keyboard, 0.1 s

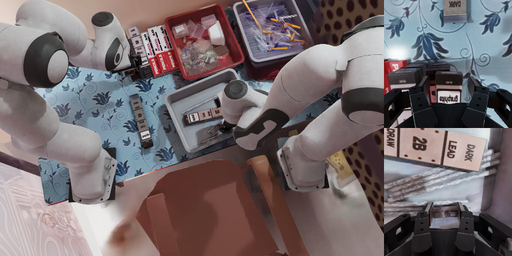R 159 1161 377, 10 99 -5, 92 -8 39, 36. L -266 1129 620, 5 100 0, -96 5 -27, 58. Camera 1201, -1 95 31, 100 1 0

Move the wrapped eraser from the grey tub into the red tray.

R> x36
